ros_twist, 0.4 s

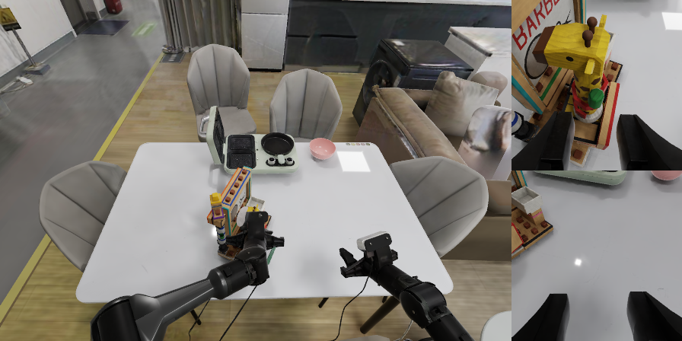R 237 -217 223, 78 23 -58, 29 -96 1, 39. L 303 53 210, 74 -4 -67, -5 -100 1, 29. Camera -74 79 875, 69 -4 -73, -3 -100 2

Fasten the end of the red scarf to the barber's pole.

right_twist: {linear: {x: 0.000, y: 0.000, z: 0.000}, angular: {x: 0.00, y: 0.00, z: 0.00}}
right_gripper: {position: 0.039}
left_twist: {linear: {x: 0.027, y: -0.002, z: -0.026}, angular: {x: 0.00, y: 0.00, z: -0.02}}
left_gripper: {position: 0.028}
